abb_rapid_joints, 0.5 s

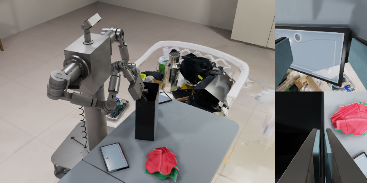R joints 158 -112 27 92 32 -121 -108, 409 -76 327, 49 5 -87, 17 -99 4, 4. L joints -95 -80 164 -118 16 116 -20, 315 303 79, 33 23 -92, -66 -63 -40, 65. Camera 878 -1468 1406, -29 77 -56, 94 35 0
T_ROB_R: MoveAbsJ [158.3,-111.6,27.0,91.7,32.0,-121.5,-107.8], vmax, fine, tool0;
T_ROB_R: g_MoveTo 3.6;
T_ROB_L: MoveAbsJ [-95.5,-79.6,164.5,-118.3,16.0,116.5,-20.3], vmax, fine, tool0;
T_ROB_L: g_MoveTo 64.7;

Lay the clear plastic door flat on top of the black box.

T_ROB_R: g_MoveTo 0.0;
T_ROB_L: MoveAbsJ [-66.8,-86.9,165.6,-102.1,70.5,105.5,-8.1], vmax, fine, tool0;
T_ROB_L: g_MoveTo 50.3;
